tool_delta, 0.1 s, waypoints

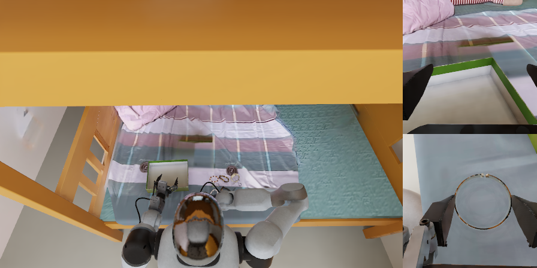R -63 1374 380, -63 77 13, 22 1 98, 59. L -191 1228 514, 22 28 93, 97 -1 -22, 98. Camera 1428, 0 83 55, 100 0 0

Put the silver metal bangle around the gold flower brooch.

R503501499499500499467
